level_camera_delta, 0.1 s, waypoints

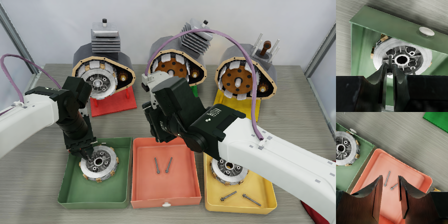R -23 527 346, -44 66 61, 83 4 55, 23. L -238 642 330, -5 99 16, 94 0 33, 9. Camera 709, 0 80 60, 100 0 0

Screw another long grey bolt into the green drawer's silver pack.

R500500500500500500499 L499502499499537500491
